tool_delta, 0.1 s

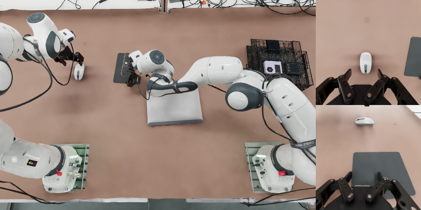R -188 1015 529, -52 84 16, 17 -9 98, 88. L -490 936 565, 0 100 -1, 100 0 0, 88. Camera 1022, -1 95 32, 100 1 0

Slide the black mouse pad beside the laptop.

R503502481500500501500 L500500500500500500500
